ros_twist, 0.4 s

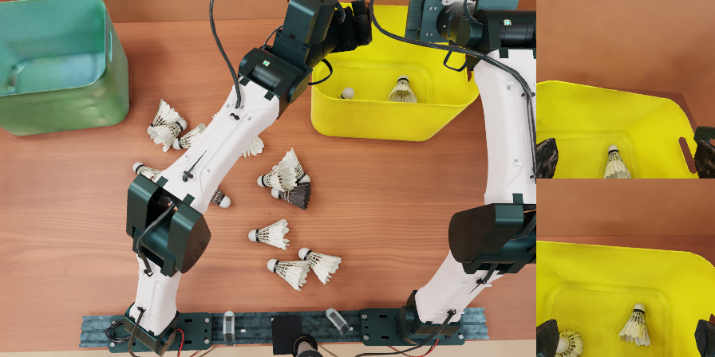R 518 -271 302, 71 -3 -71, -2 -100 1, 80. L 515 -113 314, 74 -55 -38, -29 -78 55, 80. Camera 23 26 908, 32 0 -95, -2 -100 -1

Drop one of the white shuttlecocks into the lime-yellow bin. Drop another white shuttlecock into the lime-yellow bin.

right_twist: {linear: {x: 0.001, y: 0.001, z: -0.003}, angular: {x: 0.01, y: 0.02, z: -0.01}}
right_gripper: {position: 0.080}
left_twist: {linear: {x: -0.001, y: -0.002, z: -0.003}, angular: {x: 0.00, y: 0.00, z: 0.00}}
left_gripper: {position: 0.080}
